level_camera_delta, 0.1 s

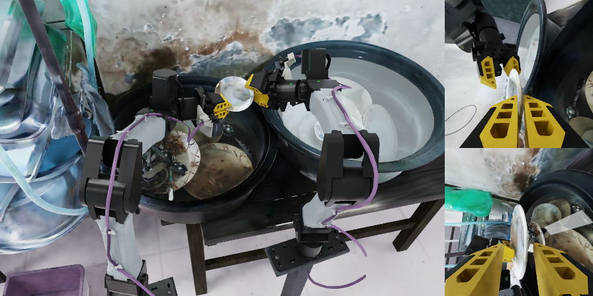R 80 668 784, -85 33 41, 41 91 11, 39. L 12 689 743, 93 19 30, -12 96 -23, 4. Camera 945, 0 76 65, 100 0 0

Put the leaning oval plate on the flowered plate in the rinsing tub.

R501512512495505499501 L500500500500500500496
